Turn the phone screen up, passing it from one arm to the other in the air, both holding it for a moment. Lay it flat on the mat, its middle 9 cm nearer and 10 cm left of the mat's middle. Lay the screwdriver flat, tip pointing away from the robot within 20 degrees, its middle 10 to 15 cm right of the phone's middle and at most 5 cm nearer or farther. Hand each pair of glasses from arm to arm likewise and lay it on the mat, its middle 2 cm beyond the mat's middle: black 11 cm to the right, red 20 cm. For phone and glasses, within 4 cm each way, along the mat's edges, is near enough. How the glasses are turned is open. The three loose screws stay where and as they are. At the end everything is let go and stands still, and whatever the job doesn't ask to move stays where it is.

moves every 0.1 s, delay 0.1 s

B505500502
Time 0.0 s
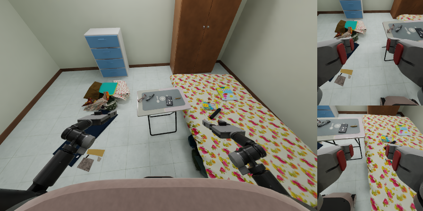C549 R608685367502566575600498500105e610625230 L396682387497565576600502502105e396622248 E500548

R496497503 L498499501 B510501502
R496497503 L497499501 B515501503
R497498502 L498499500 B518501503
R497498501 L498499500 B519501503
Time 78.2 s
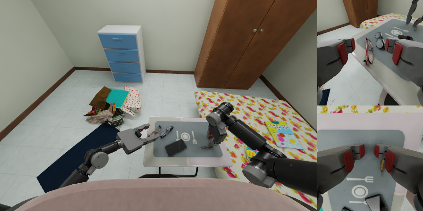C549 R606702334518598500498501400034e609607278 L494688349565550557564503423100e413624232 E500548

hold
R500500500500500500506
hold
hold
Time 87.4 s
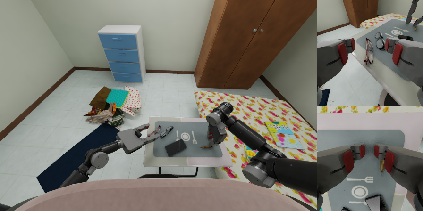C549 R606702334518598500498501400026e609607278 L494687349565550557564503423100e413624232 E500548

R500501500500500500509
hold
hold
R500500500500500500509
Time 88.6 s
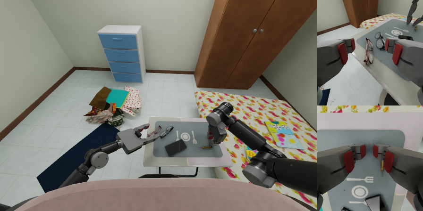C549 R606702334518598500498501400032e609607278 L494687349565550557564503423100e413624232 E500548

hold
hold
R500500500500500500506
hold
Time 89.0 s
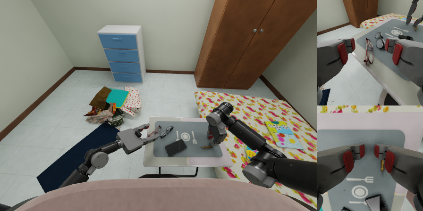C549 R606702334518598500498501400037e609607278 L494687349565550557564503423100e413624232 E500548

hold
R500501500500500500507
hold
hold
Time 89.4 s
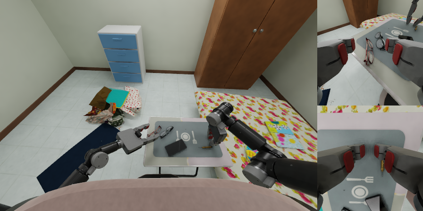C549 R606702334518598500498501400031e609607278 L494687349565550557564503423100e413624232 E500548

R500500500500500500509
hold
hold
R500500500500500500509
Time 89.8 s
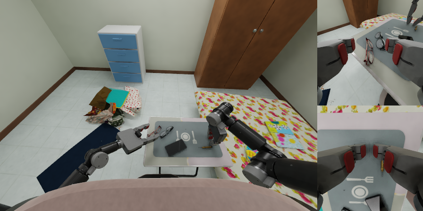C549 R606702334518598500498501400037e609607278 L494687349565550557564503423100e413624232 E500548

hold
hold
R500500500500500500508
R500496500
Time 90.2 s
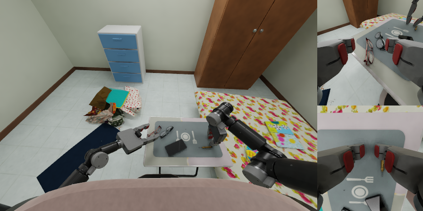C549 R606702334518598500498501400031e609607278 L494687349565550557564503423100e413624232 E500548

R500492500500500500507
R497487496501499500511
R493484493
R486489483500498501500
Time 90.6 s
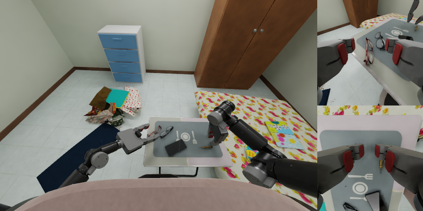C549 R606697333519598501499501400042e608608276 L494687349565550557564503423100e413624232 E500548

R481494476500497500500
R481502477500497500500
R483508481500497500505
R491513488
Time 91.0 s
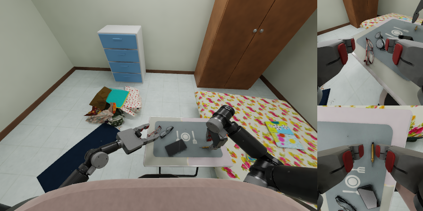C549 R598697324519598502504502400040e606612272 L494687349565550557564503423100e413624232 E500548

R496516494
R499512498500500500507
R500508499
R501504500
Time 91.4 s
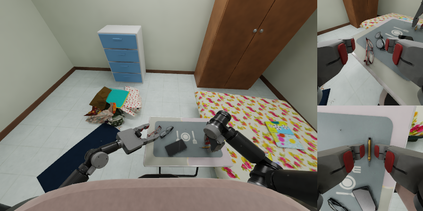C549 R597701323518598502504502400035e606614269 L494687349565550557564503423100e413624232 E500548

R501502500500500500508
R500501499
hold
R500500500500500500505
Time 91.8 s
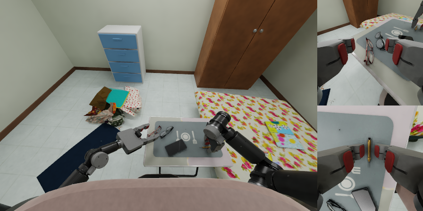C549 R597702323518598502504501400039e606614269 L494687349565550557564503423100e413624232 E500548

hold
hold
hold
hold
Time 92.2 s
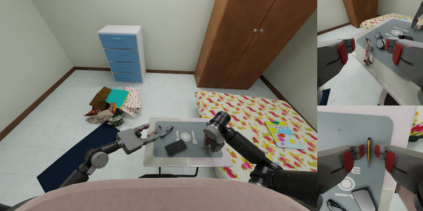C549 R597702322518598502504501400036e606614269 L494687349565550557564503423100e413624232 E500548

R500500500500500500507
hold
hold
R500500500500500500509
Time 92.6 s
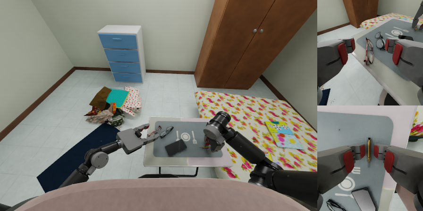C549 R597702322518598502504501400037e606614269 L494687349565550557564503423100e413624232 E500548

hold
hold
R500500500500500500508
hold
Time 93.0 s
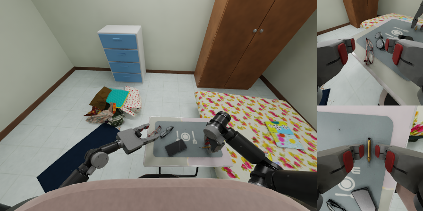C549 R597702323518598502504501400035e606614269 L494687349565550557564503423100e413624232 E500548

hold
hold
hold
hold
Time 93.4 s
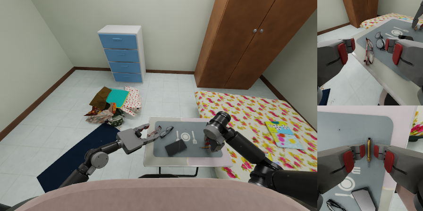C549 R597702323518598502504501400037e606614269 L494687349565550557564503423100e413624232 E500548

hold
hold
R500500500500500500507
hold
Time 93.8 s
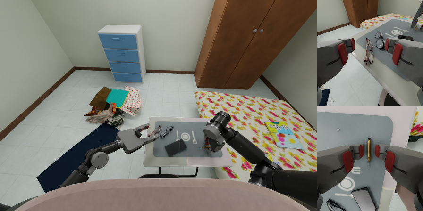C549 R597702322518598502504501400038e606614269 L494687349565550557564503423100e413624232 E500548

hold
R500501500500500500509
hold
hold
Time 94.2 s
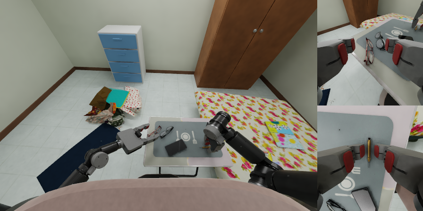C549 R597702322518598502504501400037e606614269 L494687349565550557564503423100e413624232 E500548

R500500500500500500506
hold
hold
hold
